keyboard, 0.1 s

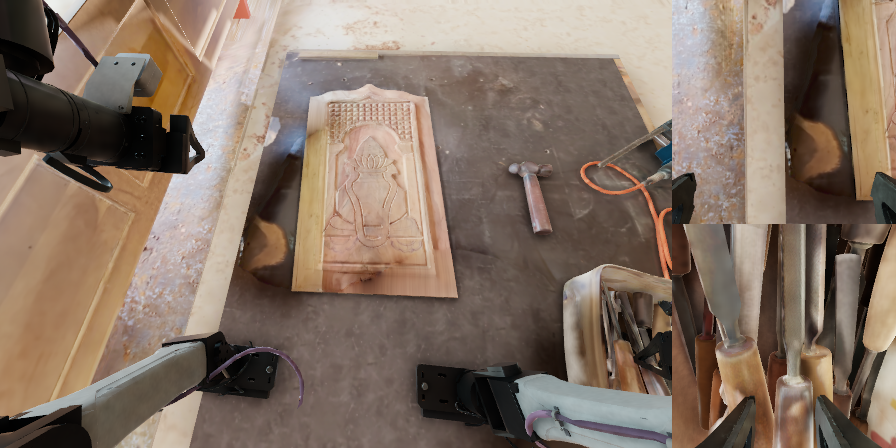R 511 522 -33, -1 100 -5, 96 -1 -27, 31. L -253 293 246, 4 88 47, 99 1 -10, 90. Camera 601, -4 91 40, 100 4 0

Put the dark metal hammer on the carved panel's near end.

R> a1 r10 w12
